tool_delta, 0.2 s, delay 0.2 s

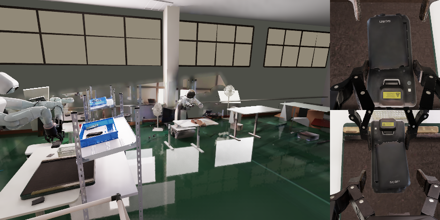R -1029 629 1482, -20 83 51, 93 1 36, 81. L -1053 665 1536, 23 78 -59, -93 -1 -38, 70. Camera 938, 0 21 98, 100 0 0

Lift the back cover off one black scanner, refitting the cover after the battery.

R495499523501500500504 L500500500500500500475
